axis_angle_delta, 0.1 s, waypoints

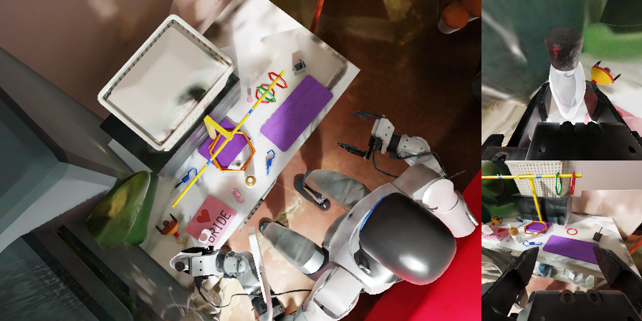R 164 -210 156, 93 26 -28, 26 -96 -3, 82. L 281 328 73, 69 56 -46, 64 -77 1, 41. Camera 246 141 1170, 8 -11 -99, -78 -63 0

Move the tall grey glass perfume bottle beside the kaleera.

left position: 0.0 0.5 -0.8; rotation: 0.97 0.22 0.10 1.4; gripper: 0.0
